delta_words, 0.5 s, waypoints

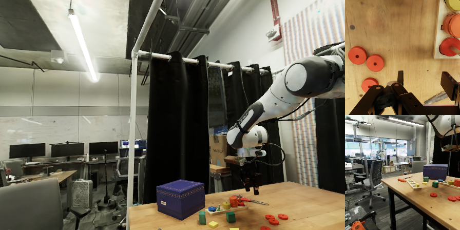R 376 276 872, 2 100 -1, -25 1 97, 54. Camera 369, 1 -14 99, 100 5 0

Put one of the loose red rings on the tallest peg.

R right 67 down 7 near 63 tipleft 1 close 1
